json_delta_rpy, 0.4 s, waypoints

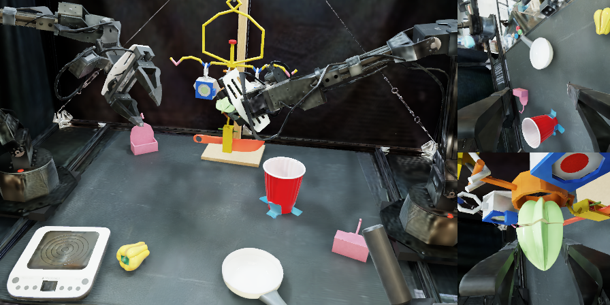R 176 19 216, 76 51 -40, -5 -58 -82, 42. L -39 148 277, -62 -55 -56, 17 60 -78, 62. Camera -808 -98 618, 88 9 -47, 12 -99 4

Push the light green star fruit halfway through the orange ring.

{"right": {"position": {"x": 20.1, "y": 0.0, "z": -4.6}, "rotation": {"roll": -0.5, "pitch": -1.8, "yaw": -0.3}, "grip": 0.61}, "left": {"position": {"x": -0.2, "y": 0.7, "z": 0.0}, "rotation": {"roll": -0.1, "pitch": 0.6, "yaw": 0.0}, "grip": 1.00}}
